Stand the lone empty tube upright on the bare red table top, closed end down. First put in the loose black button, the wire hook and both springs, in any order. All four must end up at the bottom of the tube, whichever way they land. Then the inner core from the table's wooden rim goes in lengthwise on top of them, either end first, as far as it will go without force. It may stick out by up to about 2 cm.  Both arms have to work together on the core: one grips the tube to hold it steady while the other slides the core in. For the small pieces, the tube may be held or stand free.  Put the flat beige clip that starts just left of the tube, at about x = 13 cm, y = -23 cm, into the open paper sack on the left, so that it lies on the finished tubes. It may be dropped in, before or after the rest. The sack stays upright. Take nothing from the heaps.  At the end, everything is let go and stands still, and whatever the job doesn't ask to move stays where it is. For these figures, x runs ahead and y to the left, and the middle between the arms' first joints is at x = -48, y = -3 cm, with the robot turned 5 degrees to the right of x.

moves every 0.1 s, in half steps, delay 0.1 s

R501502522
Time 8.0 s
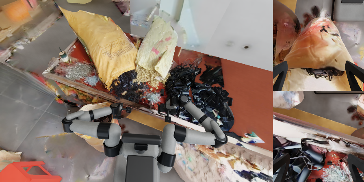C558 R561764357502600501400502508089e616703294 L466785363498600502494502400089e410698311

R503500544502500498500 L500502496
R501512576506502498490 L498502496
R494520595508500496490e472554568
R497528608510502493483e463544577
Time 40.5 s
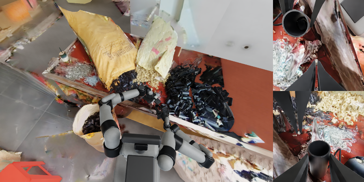C558 R549783381456520587589500545031e612743271 L536780387513598483435495424003e455711347

L545464481484436501500
L549462483484434501500e547494509
L553472485486444501500e551500509
L551482487490452501500
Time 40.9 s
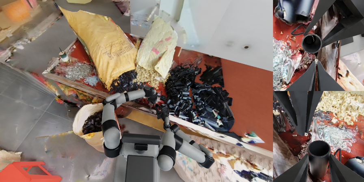C558 R549783381456520587589500545031e612743271 L544775382520595477474482405003e462712349

L534494496494468500500
L518508495496482500500
L504506504500490500500
L502498506
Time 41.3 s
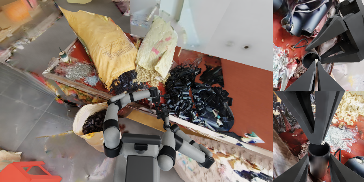C558 R549783381456520587589500545031e612743271 L549776380523595477489479403003e467714350

L501492508
L499492508
L499494508
L501494508
L500494506
L498496504
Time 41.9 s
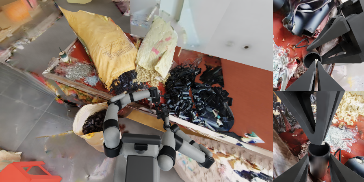C558 R549783381456520587589500545031e612743271 L549776381523595477491479403003e467714350

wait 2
L500504502
L500508500
L500510500
L500512498
L500510498500502500513
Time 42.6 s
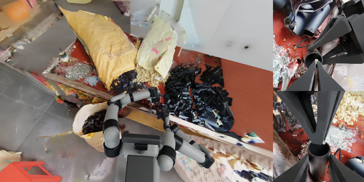C558 R549783381456520587589500545031e612743271 L549776381524595478491480403002e467715350

L498506500500502500513
L500504502500502500510
hold
hold
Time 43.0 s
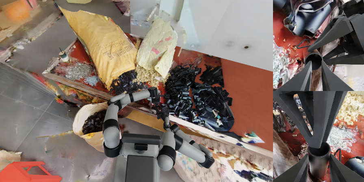C558 R549783381456520587589500545031e612743271 L549777381524595478491480403015e467715350

hold
hold
hold
hold
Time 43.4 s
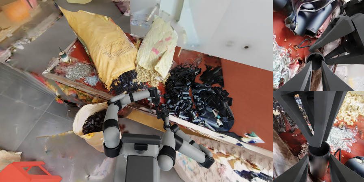C558 R549783381456520587589500545031e612743271 L549777382524595478491480402015e467715350

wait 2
L494494500500498502500
L488488501500496502500
L463490510503484508500
L439494520507476514500
L416508537511462521500
L405516548516452527500
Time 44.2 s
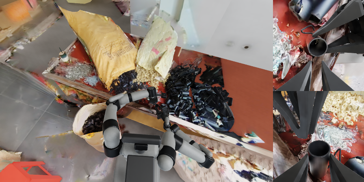C558 R549783381456520587589500545031e612743271 L539777385518597485508484402015e464715349

L421522545514454525500
L438526538511462519500
L450536537509468515500
L456540537507472516500
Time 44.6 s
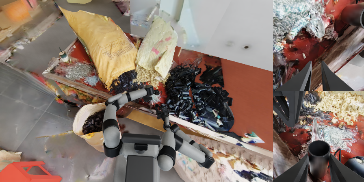C558 R549783381456520587589500545031e612743271 L525782394505600497536496407015e464716349

L475534524505480512500
L492532506502488506500
L502516498
L504504496
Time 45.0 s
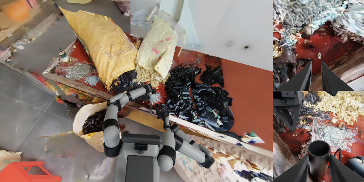C558 R549783381456520587589500545031e612743271 L522788397501600501545501411015e466718350

hold
hold
hold
hold
hold
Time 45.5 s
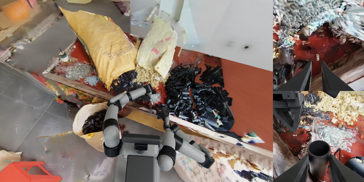C558 R549783381456520587589500545031e612743271 L522788397500600501546501411015e467718350

hold
L498504498
L500510498500496500500
L500518496498492500500
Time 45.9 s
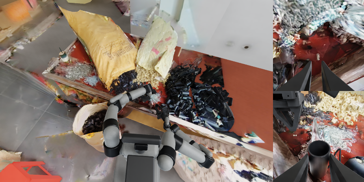C558 R549783381456520587589500545031e612743271 L522788397500600501546501411015e467718349

L500522494498492500500
L502518494498494500500
L502516494
L500514496500498500500
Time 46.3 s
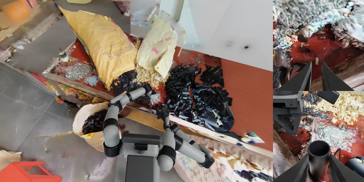C558 R549783381456520587589500545031e612743271 L522792397500600500550500414015e467721349

L500512496
L502512496e506484502
L500510498e508474501
L495504508
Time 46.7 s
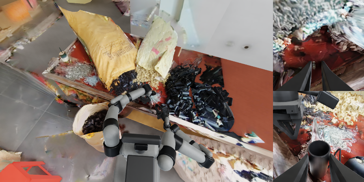C558 R549783381456520587589500545031e612743271 L522794396501600500551499414015e468721349

L498504504
L500506500500500500495
L500504500500500500495e506488500
L502502500500500500495e504486500
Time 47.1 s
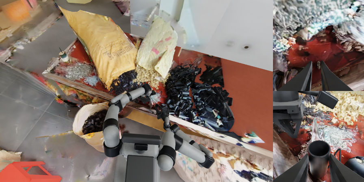C558 R549783381456520587589500545031e612743271 L522794396501600500552499415010e468719349

L500504502502500500495
L500502502502500500495
L498504500
L500506498
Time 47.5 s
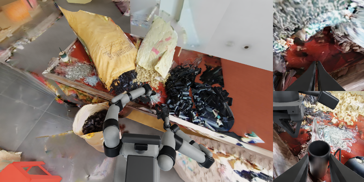C558 R549783381456520587589500545031e612743271 L522794396500600500552500414003e469718350

L500504500
L500502500500500500506
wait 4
L504490498500502498500
L506480494498506496500
L525456476495522488500
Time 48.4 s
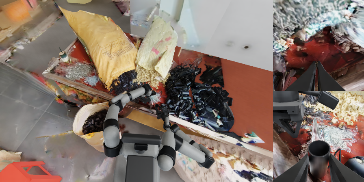C558 R549783381456520587589500545031e612743271 L522794395501600500551499414003e468714349

L542434461493534482500e488412497
L562422462491548477500e497394492
L570418468490554475500
L574428473491552477500
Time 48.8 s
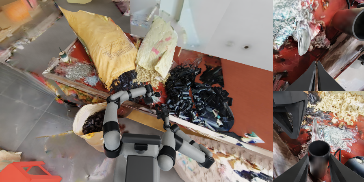C558 R549783381456520587589500545031e612743271 L535782387517598489520486403003e468703348

L574442473491548479500
L561466480493532486500
L547484485496520492500
L528502492498512496500
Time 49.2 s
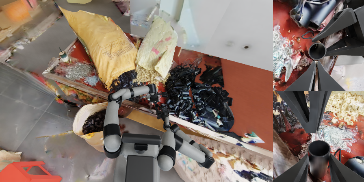C558 R549783381456520587589500545031e612743271 L548774383524595479494480402003e470696347

L514508495500508498500
L502508498
L498504498
hold
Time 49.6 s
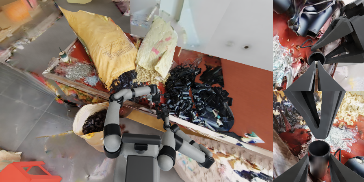C558 R549783381456520587589500545031e612743271 L549775383525595479491480402003e472697347

hold
hold
L500504496
L498510498
L498514498
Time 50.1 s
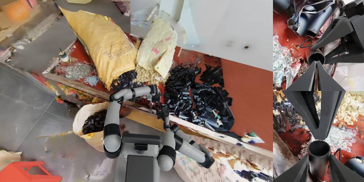C558 R549783381456520587589500545031e612743271 L549776382524594478490480403003e472697348

L498518500
L500512500500498500514
L500504502500498500513
L500500502500500500509
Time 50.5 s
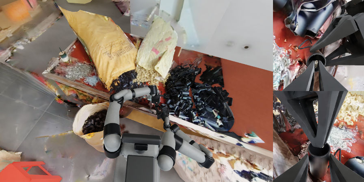C558 R549783381456520587589500545031e612743271 L549778382524594477490479403010e472698348

hold
hold
hold
hold
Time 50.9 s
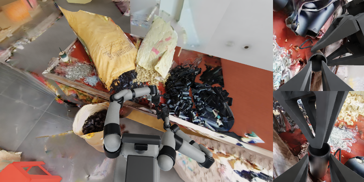C558 R549783381456520587589500545031e612743271 L549778382524594478490479403015e472698348

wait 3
L486492501500500502500
L474486504502502504500
L439484510507506512500
L409486516509508515500
L389488523513512519506
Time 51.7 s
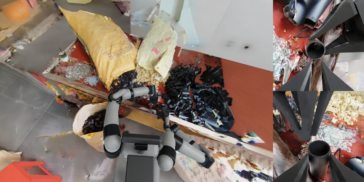C558 R549783381456520587589500545031e612743271 L539776383517596480487482403015e468693346

L382490528515514523506
L383492525518516525507
L387494525518518527500
L387496525518518527506
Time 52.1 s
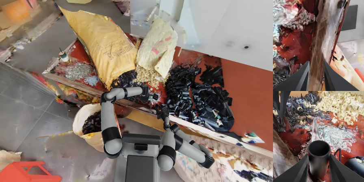C558 R549783381456520587589500545031e612743271 L516776388498599490479490403023e460686342

L387498525518518529500e464474476
L387500527518518527506e465480478
L387504527518518527500
L388508529518516525505
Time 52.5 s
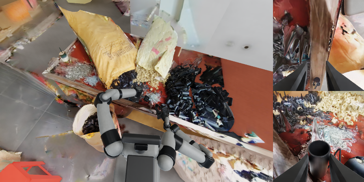C558 R549783381456520587589500545031e612743271 L493777393477597503468496406030e454681338

L394508533517518523500
L404516532513514519500
L412520532511510515500
L440522526509508509500
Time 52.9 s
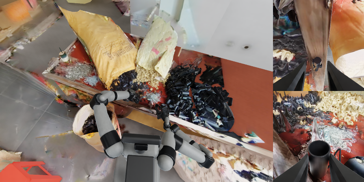C558 R549783381456520587589500545031e612743271 L474780399464592516458499409032e450680336

L457526517504504506500
L482520505
L496508502
hold
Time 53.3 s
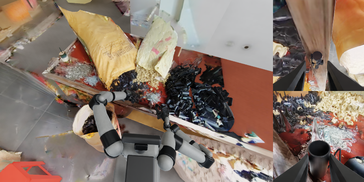C558 R549783381456520587589500545031e612743271 L468783401462591518457499410032e449681336

hold
L498506502502504498500
L494510502502506498500
L488518501500508500500
L480524501500508500500
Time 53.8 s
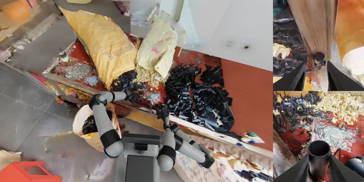C558 R549783381456520587589500545031e612743271 L468785402463591520453500412032e448682336

L482526503
L484522503
L490518503
L494516502
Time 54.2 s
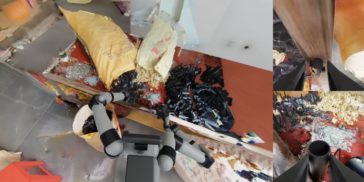C558 R549783381456520587589500545031e612743271 L465789402463591521452501412032e447684336

L494510502
L496504500
L500502500500500500495
L500502500500500500495
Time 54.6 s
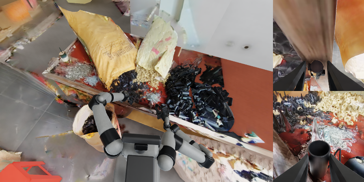C558 R549783381456520587589500545031e612743271 L465790403463591521452500412031e447685337

L498502500500500500490
L498502500500500500490
L498502500500500500490
L500500500500500500491
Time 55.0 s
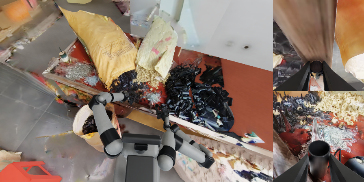C558 R549783381456520587589500545031e612743271 L465790403463591521452500412018e447685337

L500500500500500500495
L500500500500500500495
L500500498500500500495
L500500500500500500505
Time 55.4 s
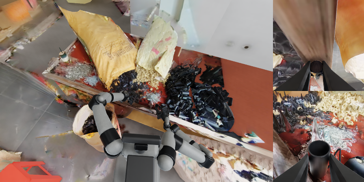C558 R549783381456520587589500545031e612743271 L465790403463591521452501412018e446684336

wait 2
L502490498500498498500
L504480498498498494500
L525462490497494484500
L541444483496490476500
L579442477496486462500
L598450470493484452500
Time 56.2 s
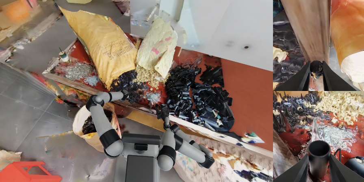C558 R549783381456520587589500545031e612743271 L473782399477596516458505410018e443681333

L606464465492480444500
L608470467492478440500
L606476467490476437500
L606478467488476435500
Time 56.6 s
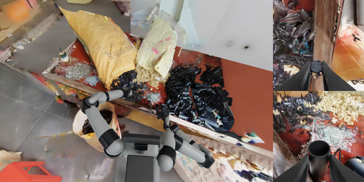C558 R549783381456520587589500545031e612743271 L495775393517598510475514404018e436683331

L606476469488476433500e454552497
L606474471488478433500e456560501
L606476469488478435500
L606474471488478437500
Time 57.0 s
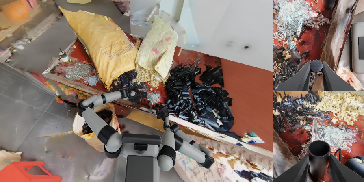C558 R549783381456520587589500545031e612743271 L515770389554584510495515401018e430691331

L613468473488480439500
L613464477488482443500
L605472479491486454500
L599474478494490462500
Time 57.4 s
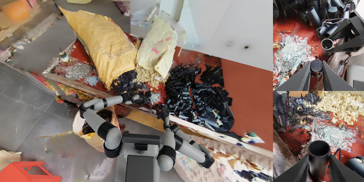C558 R549783381456520587589500545031e612743271 L536765385581557515515506401018e428703333

L573486485496494474500
L552496491497496482500
L526500496497498492500
L510498503
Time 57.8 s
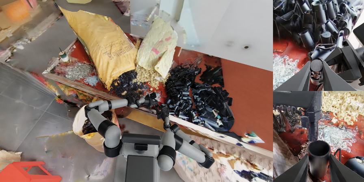C558 R549783381456520587589500545031e612743271 L549763381588544517519500402018e432712337

L502494506e498510500
L500494506e498508498
L500496502
L502496498
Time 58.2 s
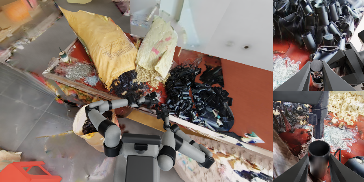C558 R549783381456520587589500545031e612743271 L549763383588543518520500402018e433714337

L502496498
hold
hold
hold
hold
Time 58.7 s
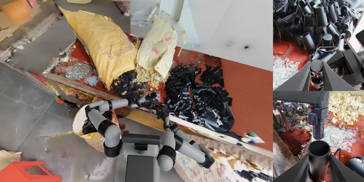C558 R549783381456520587589500545031e612743271 L550762382588543518520500402018e433714337

L500504500
L502508500
L502516500
L502522498
L502526500
L502526500
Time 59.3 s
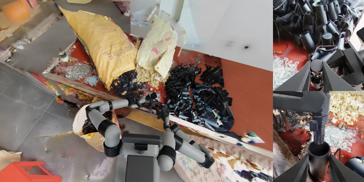C558 R549783381456520587589500545031e612743271 L550765382588543518520501402018e433716337

L502518500
L502512502
L500512502
L500514502
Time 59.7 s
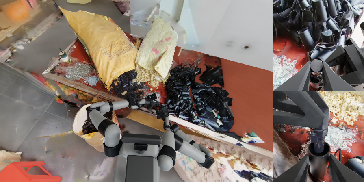C558 R549783381456520587589500545031e612743271 L550768382588543518520500402018e433717338

L500514502
L500512502
L500512502
L500510500
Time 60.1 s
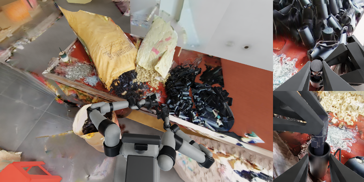C558 R549783381456520587589500545031e612743271 L550770382588543518520500402018e434719338

L500506500
hold
hold
hold
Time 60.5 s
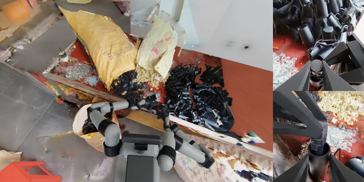C558 R549783381456520587589500545031e612743271 L550771382588543518520500402018e434719338

hold
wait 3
L500504500
L502508500
L500516500
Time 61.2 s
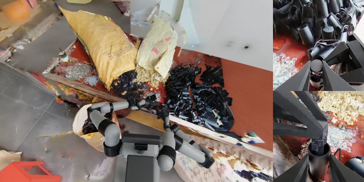C558 R549783381456520587589500545031e612743271 L550771382588543518520501402018e434720338

L500518500
L500514500
L502510500
L502508500
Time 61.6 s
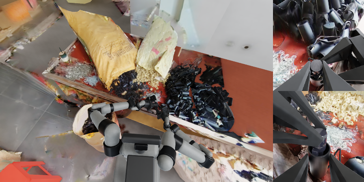C558 R549783381456520587589500545031e612743271 L550774382588543518520501402018e435721338

L500512500
L500510498
L500508498
L500508500
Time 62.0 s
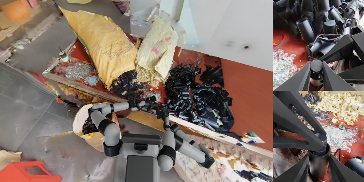C558 R549783381456520587589500545031e612743271 L550776382588543518520501402018e435722338

L500506500
L500504498
hold
hold
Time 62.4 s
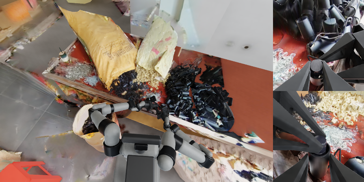C558 R549783381456520587589500545031e612743271 L550777382588543519520501402018e435723338

hold
L502500498500502500514
L502500500500502500508
L500500500500500500505
hold
